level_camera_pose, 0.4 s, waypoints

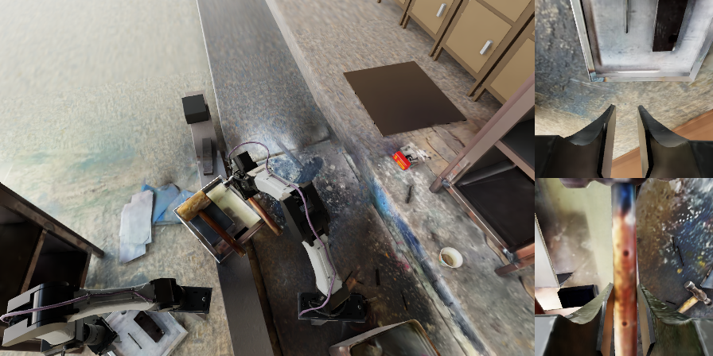R -77 960 562, -30 88 37, 80 1 60, 24. L -542 1149 54, -3 100 4, 62 -1 79, 22. Camera 1362, 0 83 56, 100 0 0
R481740391470588537580501560024 L365787264497600504562499579022

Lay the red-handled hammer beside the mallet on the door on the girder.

R471745391471591528575504566000
